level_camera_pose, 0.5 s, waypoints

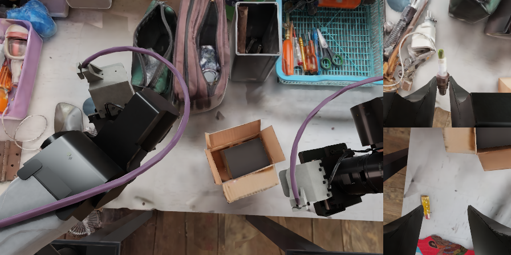R 241 537 2, -37 93 -9, -21 1 98, 57. L -128 508 90, -18 82 54, 96 3 27, 16. Camera 692, -2 98 19, 100 2 0
R560634251463593491479501598057 L468627272482582554596503527016

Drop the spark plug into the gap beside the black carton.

R586654242481598494479501598056 L506628257477575562594501534000
